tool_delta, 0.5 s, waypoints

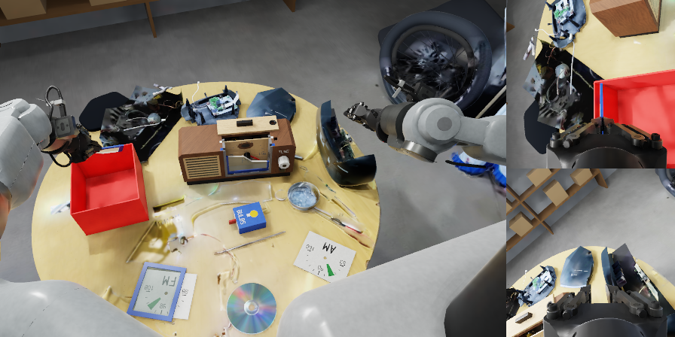R 241 635 665, -23 62 75, 87 47 -13, 23. L -405 729 637, 14 82 56, 24 52 -82, 4. Camera 891, 0 79 62, 100 0 0

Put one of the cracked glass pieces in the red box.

R500500500500500500501 L479555567498499499496
